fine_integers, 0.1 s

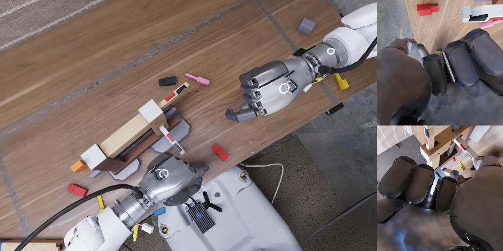R 458 -174 230, 23 48 -85, -14 -85 -52, 32, tips -23 -143 236, -19 -179 235, -4 -138 138, 19 -142 130, 32 -145 124. L 368 -29 145, -25 -47 -85, 66 -72 21, 0, tips -40 160 222, -40 166 222, -18 138 131, 4 142 127, 22 145 123. Camera 386 2 768, 18 -11 -98, -54 -84 0
45795,-17407,23038,-25893,2685,-2523,3207,-2276,-14306,23607,-1902,-17863,23512,-402,-13806,13842,1865,-14187,12996,3250,-14513,12392,36828,-2929,14471,25529,9052,-5702,44,-4027,16038,22164,-3979,16574,22166,-1839,13829,13060,431,14186,12704,2239,14451,12329

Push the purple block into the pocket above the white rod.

45777,-17396,23038,-25889,2698,-2520,3480,-2274,-14313,23605,-1898,-17851,23507,-402,-13806,13842,1865,-14187,12996,3249,-14514,12391,38713,2236,10099,28576,8578,-3224,190,-4013,16068,22145,-3976,16563,22159,-1840,13830,13060,431,14186,12703,2234,14466,12312
